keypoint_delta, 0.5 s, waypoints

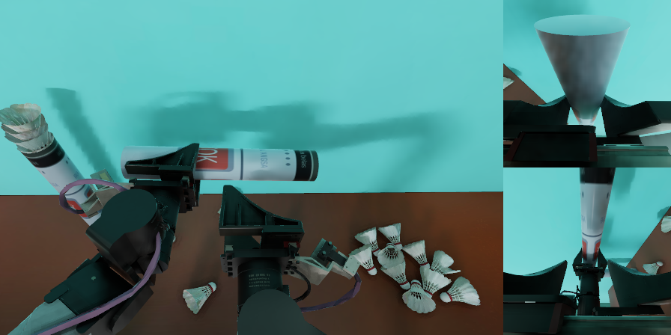R -13 344 204, -3 1 100, 0 100 -1, 87. L -93 356 311, -2 4 100, 4 -100 4, 57. Camera 703, 3 77 64, 100 -4 0

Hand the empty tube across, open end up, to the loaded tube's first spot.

R500501500495495500496504499 L493492491497507497501481501
